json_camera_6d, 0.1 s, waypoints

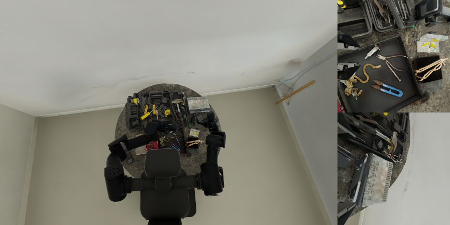R 282 24 1303, -26 -53 81, 94 -32 10, 107. L -13 150 1308, 31 33 89, -22 94 -27, 25. Camera 1400, -1 -33 -95
{"right": {"position": [0.282, 0.024, 1.303], "rotation": [-0.207, -0.785, -0.584, 0.942, -0.322, 0.098], "gripper": 0.107}, "left": {"position": [-0.013, 0.150, 1.308], "rotation": [0.927, 0.111, -0.357, -0.216, 0.938, -0.270], "gripper": 0.025}}

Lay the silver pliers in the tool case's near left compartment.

{"right": {"position": [0.282, 0.024, 1.303], "rotation": [-0.207, -0.785, -0.584, 0.942, -0.322, 0.098], "gripper": 0.107}, "left": {"position": [0.013, 0.159, 1.320], "rotation": [0.907, 0.244, -0.342, -0.339, 0.907, -0.252], "gripper": 0.024}}
